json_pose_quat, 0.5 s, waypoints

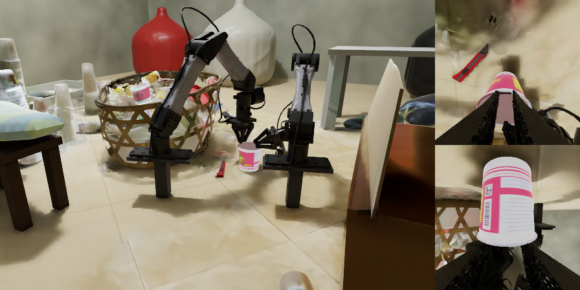R 279 -96 111, -16 92 -34, -99 -17 1, 49. L 306 -33 112, -1 0 -100, 76 -65 0, 24. Camera -921 -89 548, 93 12 -35, 13 -99 1
{"right": {"position": [0.279, -0.096, 0.111], "rotation": [0.366, -0.624, 0.531, 0.440], "gripper": 0.049}, "left": {"position": [0.306, -0.033, 0.112], "rotation": [0.000, -0.908, -0.420, 0.003], "gripper": 0.024}}

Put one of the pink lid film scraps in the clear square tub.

{"right": {"position": [0.276, -0.098, 0.102], "rotation": [0.352, -0.638, 0.529, 0.436]}, "left": {"position": [0.302, -0.029, 0.107], "rotation": [0.016, -0.909, -0.417, 0.011], "gripper": 0.015}}
